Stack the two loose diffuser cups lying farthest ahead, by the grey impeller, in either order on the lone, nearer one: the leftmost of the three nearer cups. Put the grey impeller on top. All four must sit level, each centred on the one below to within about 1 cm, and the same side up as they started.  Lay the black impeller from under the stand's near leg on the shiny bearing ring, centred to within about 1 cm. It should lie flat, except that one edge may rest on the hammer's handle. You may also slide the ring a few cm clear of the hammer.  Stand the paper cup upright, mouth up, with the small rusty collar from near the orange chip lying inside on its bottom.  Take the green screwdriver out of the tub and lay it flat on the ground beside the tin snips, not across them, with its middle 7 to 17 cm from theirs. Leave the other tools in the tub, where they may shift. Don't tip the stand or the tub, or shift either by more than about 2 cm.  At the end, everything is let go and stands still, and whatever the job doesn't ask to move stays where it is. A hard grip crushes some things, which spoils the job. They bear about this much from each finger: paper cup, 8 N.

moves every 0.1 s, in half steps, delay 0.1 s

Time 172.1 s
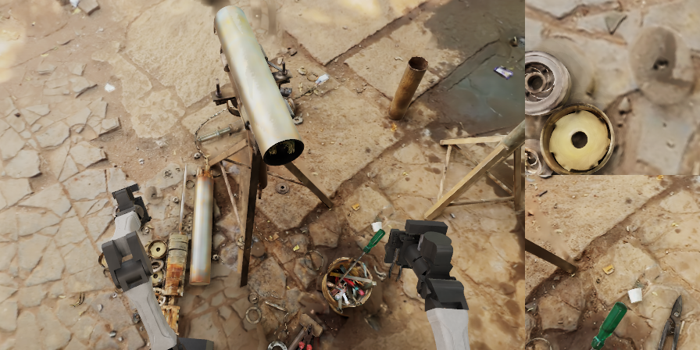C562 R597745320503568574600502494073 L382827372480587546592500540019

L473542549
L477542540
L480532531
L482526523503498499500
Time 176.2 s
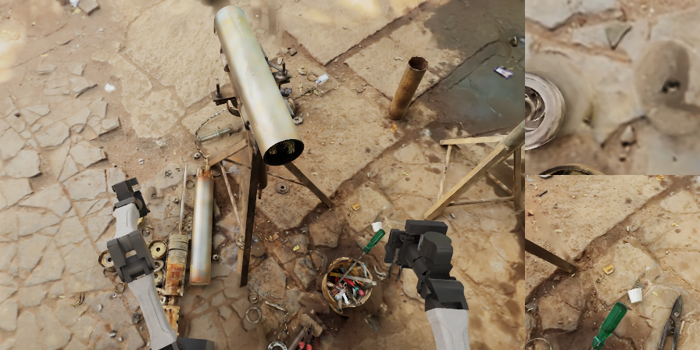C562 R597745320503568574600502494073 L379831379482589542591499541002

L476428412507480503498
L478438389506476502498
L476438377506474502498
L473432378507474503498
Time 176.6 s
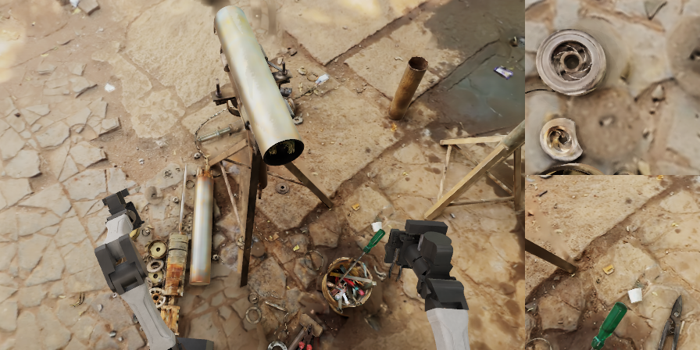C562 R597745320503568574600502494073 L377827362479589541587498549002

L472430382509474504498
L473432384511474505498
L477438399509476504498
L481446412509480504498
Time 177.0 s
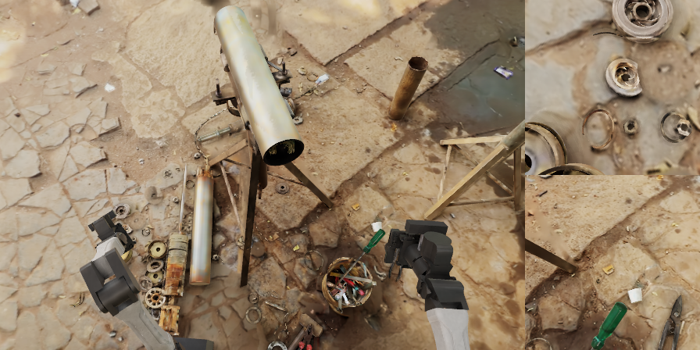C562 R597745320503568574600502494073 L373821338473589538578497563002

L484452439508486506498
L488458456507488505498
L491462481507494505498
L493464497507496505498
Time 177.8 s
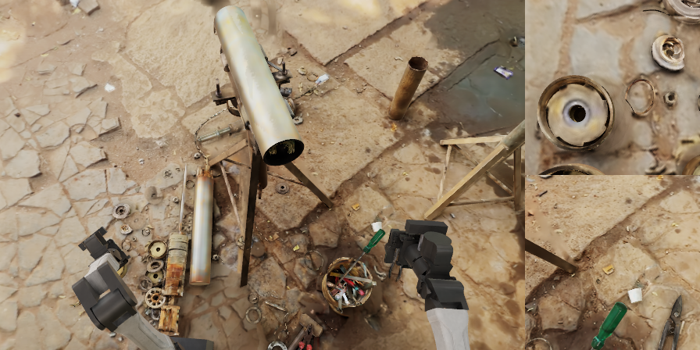C562 R597745320503568574600502494073 L372819328470588537573496569002

L491468505506500507498
L497482501
L500496496
L502504496
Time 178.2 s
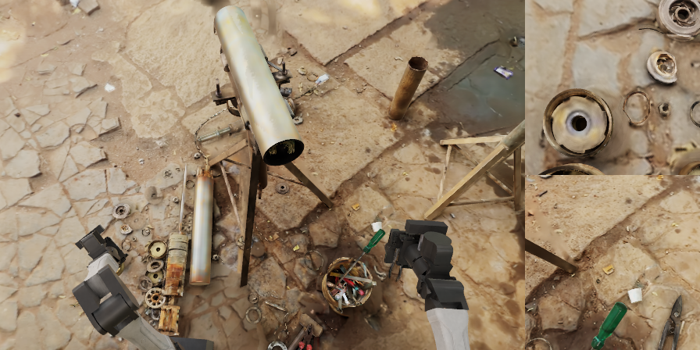C562 R597745320503568574600502494073 L371815329468586539573496569002

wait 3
L477512519
L458524537
L458524537
L458532537
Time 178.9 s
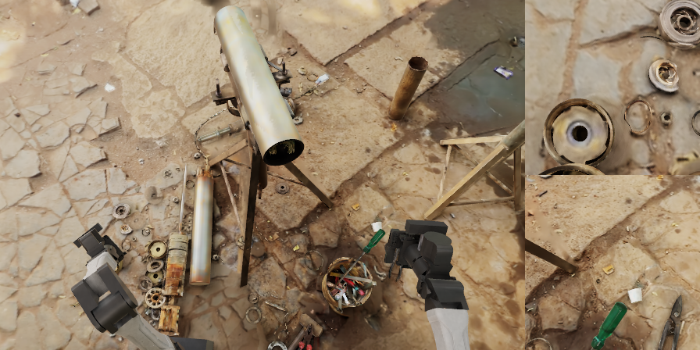C562 R597745320503568574600502494073 L367815333466585541572496569002

L462536534
L460536537
L469540528
L477542523
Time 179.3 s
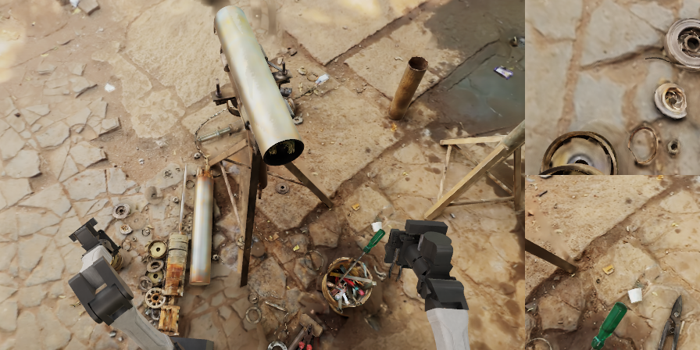C562 R597745320503568574600502494073 L361818338466585540572496569002

L484544517495502496498
L488536512495502496498
L492534508
L495534507
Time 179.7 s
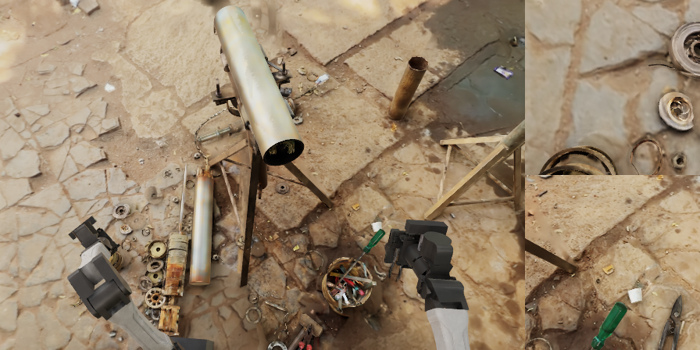C562 R597745320503568574600502494073 L359822340467586540572496569002

L496536505
L496538505
L495536507
L495534507
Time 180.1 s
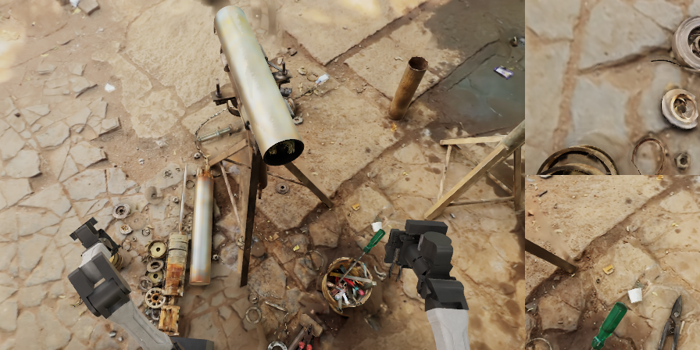C562 R597745320503568574600502494073 L359824340467586539572496569002

L496532505
L496528505
L496524505
L495522507
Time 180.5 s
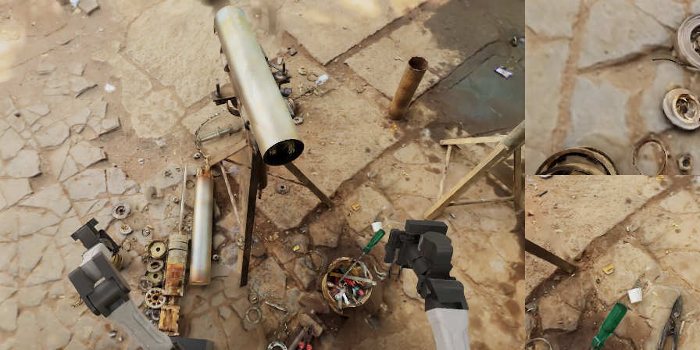C562 R597745320503568574600502494073 L359826340467586539572496569002

L495520507
L495520507
L498518504
L499510502
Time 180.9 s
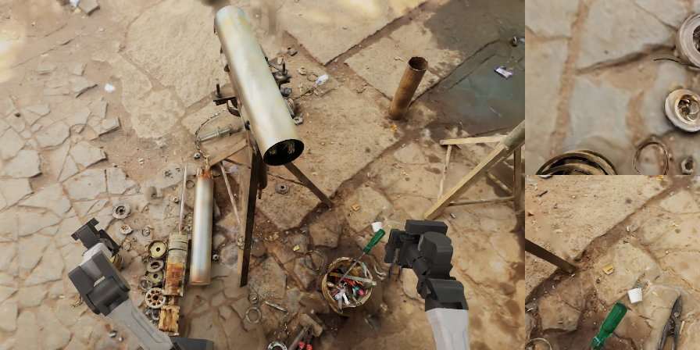C562 R597745320503568574600502494073 L359828340468587538572496569002

L498502504
hold
hold
hold
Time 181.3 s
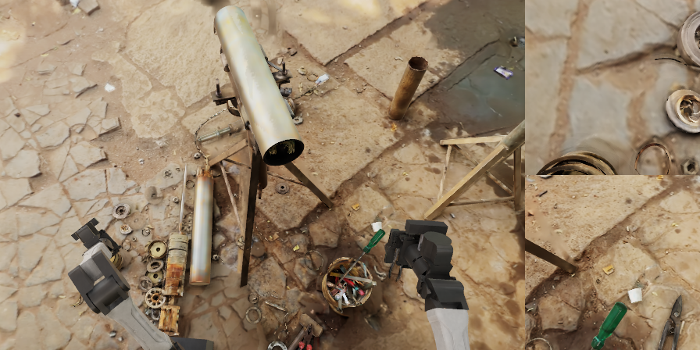C562 R597745320503568574600502494073 L358828340467586538572497569002

hold
L503500499500500500517
L502500501500500500517
L500500500500500500514
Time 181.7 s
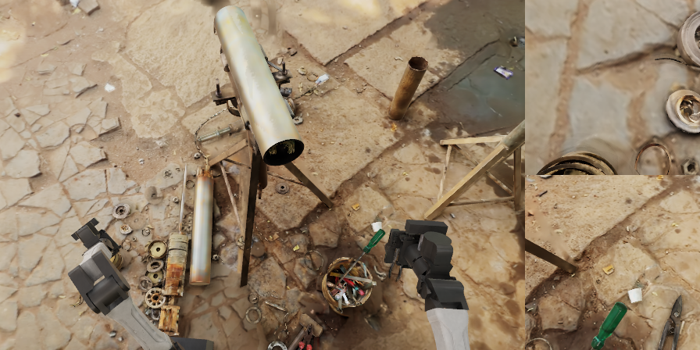C562 R597745320503568574600502494073 L358828340467586538572497569021

hold
hold
hold
hold
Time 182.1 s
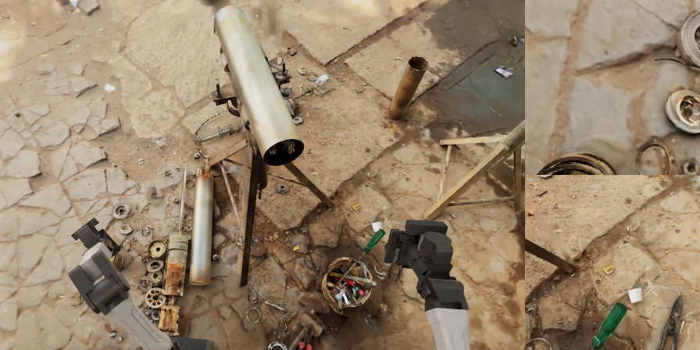C562 R597745320503568574600502494073 L358828340467586538572497569018

hold
L503488499
L503476499
L501460498
L499442502
L492422509505500504500
L486404518510500507500
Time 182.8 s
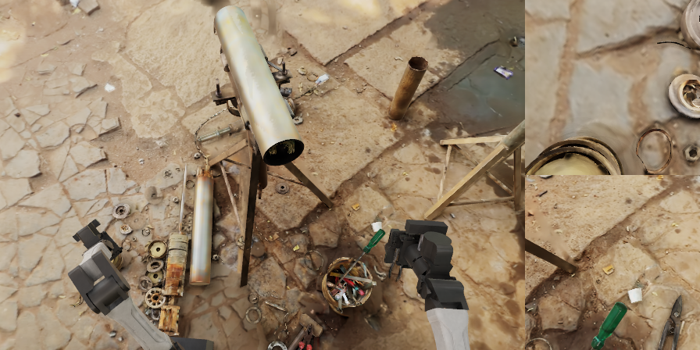C562 R597745320503568574600502494073 L361829338471589535572497569018

L487402540513502510500
L494412554514502513500
L508454584513502514500
L523490605513504514500
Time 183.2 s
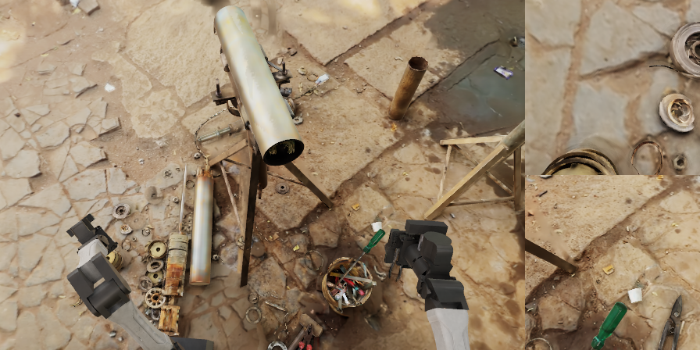C562 R597745320503568574600502494073 L358820342468587538572497569018

L532520624515504515528
L539556614510502513528
L536570585503498508540
L526560572503496508526
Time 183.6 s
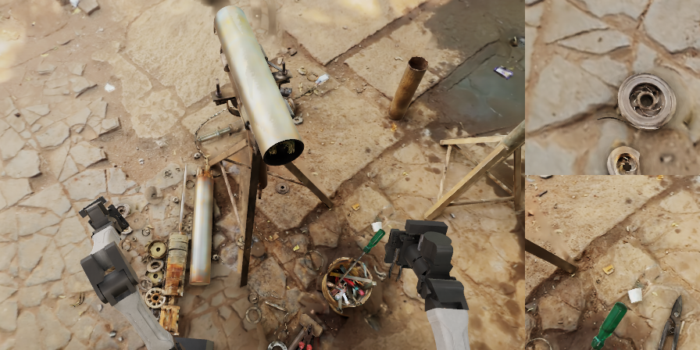C562 R597745320503568574600502494073 L362822362462579548576497564053

L514536558503494508516
L509518551506494507500
L508506534504494506500
L508504517
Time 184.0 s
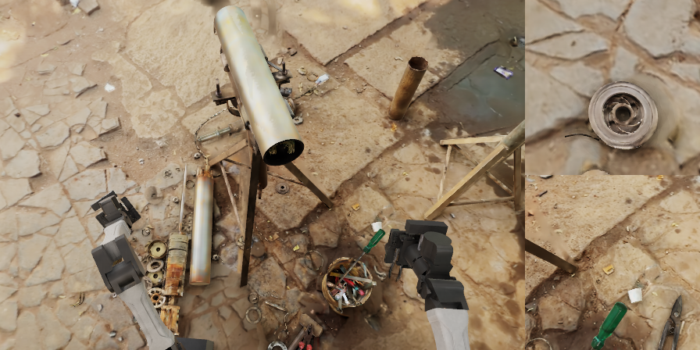C562 R597745320503568574600502494073 L363829372459577549576499565074

L508504506
L508504506
L510504507
L510504507
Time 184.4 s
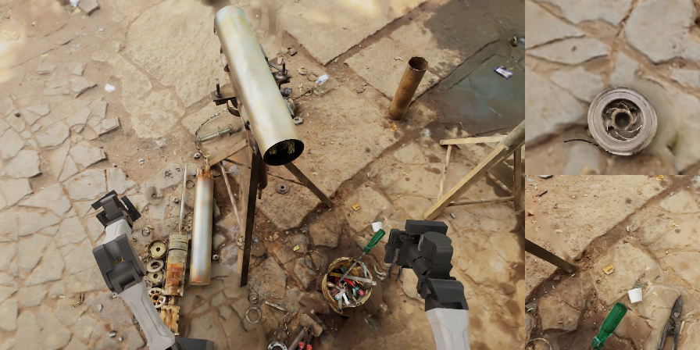C562 R597745320503568574600502494073 L363829372458577549575500566074

L510504507
L508504506
L504502502
hold
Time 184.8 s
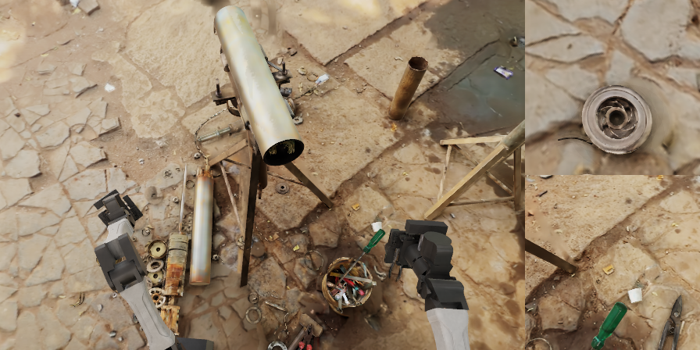C562 R597745320503568574600502494073 L365830372458577548575500566074

hold
hold
L493514506
L486528513
L480542517
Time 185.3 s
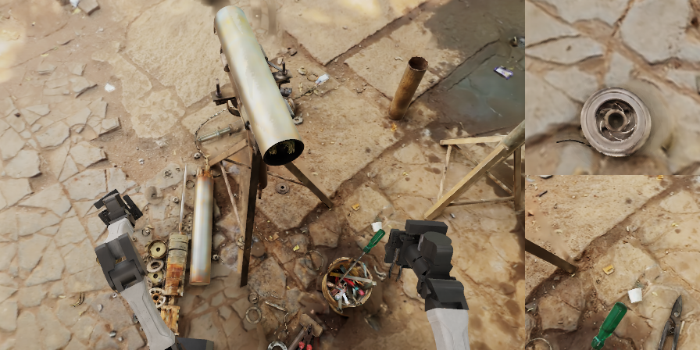C562 R597745320503568574600502494073 L364831374457576549575499566074

L479548513
L480548511
L480544511
L479540513
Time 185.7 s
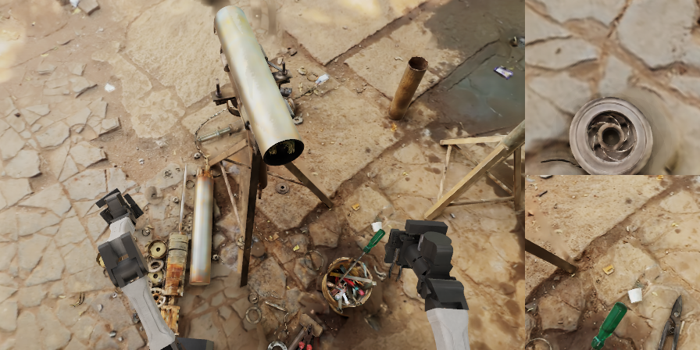C562 R597745320503568574600502494073 L362839379457576549575499566074

L479536513
L482524506
L481514503
L479508504
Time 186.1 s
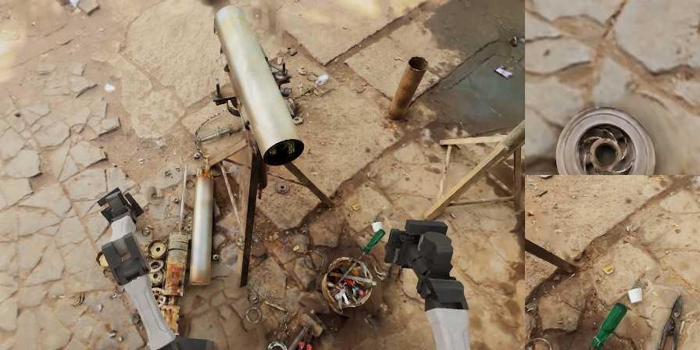C562 R597745320503568574600502494073 L360844382457576549575499566074

L480504502
L480506500
L479510498
L481510499
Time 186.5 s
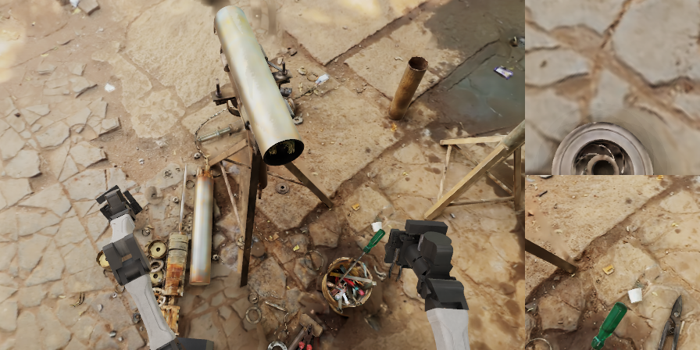C562 R597745320503568574600502494073 L358843384457575549575499566074

L479510498
L481508499
L480508500
L484506496
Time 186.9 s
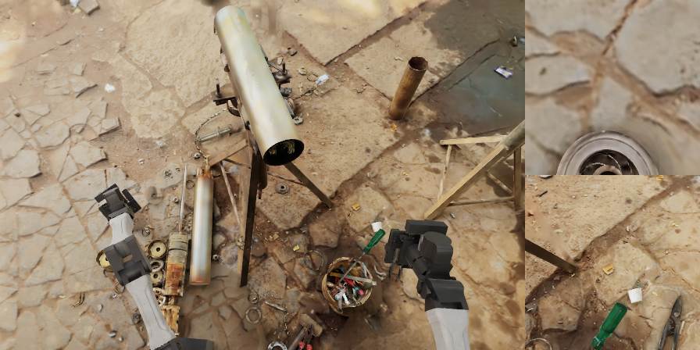C562 R597745320503568574600502494073 L356844386457576549574500567074

L488506493
L491506490
L492506488
L492506488
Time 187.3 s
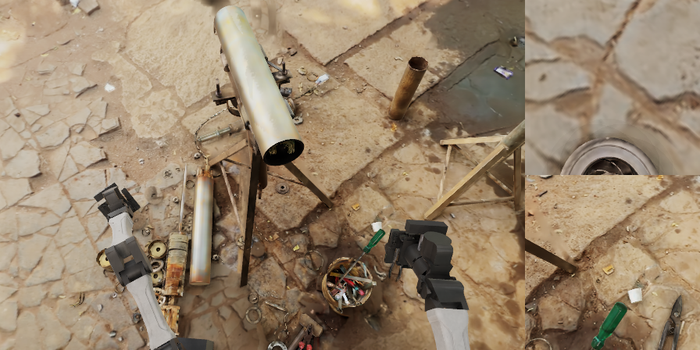C562 R597745320503568574600502494073 L355844387456575549574499567074

L492508488
L494506489
L494504493
hold
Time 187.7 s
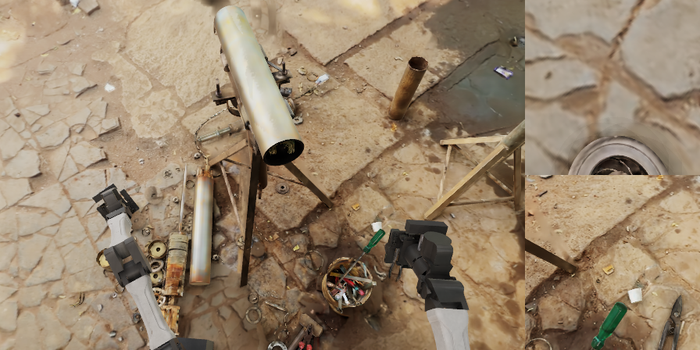C562 R597745320503568574600502494073 L354844385458576549575499566074

hold
hold
hold
L500500500500500500481
L500500500500500500481
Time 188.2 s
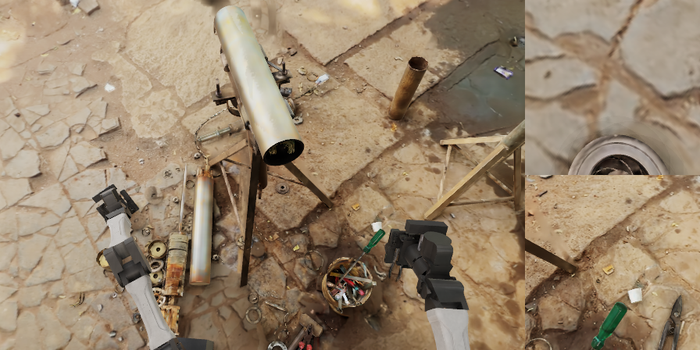C562 R597745320503568574600502494073 L355845385458576549576499566066

L501502498500500500490
L500500500500500500491
L501502498500500500491
L501502498500500500491
L500494500
L499486502
L498480504
L498472506
